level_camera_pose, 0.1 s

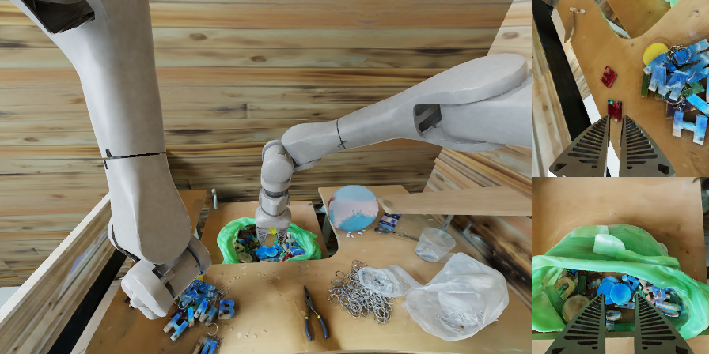R 16 563 486, -3 99 15, 100 3 1, 48. L -296 517 284, -52 79 33, 67 61 -42, 20. Base. Camera 645, 0 54 84, 100 0 0
R504641371497599515600503501048 L426629321448579533567561458020 B500500500

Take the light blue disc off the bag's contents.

R504641371497599515600503501049 L426629321448579533566562458022
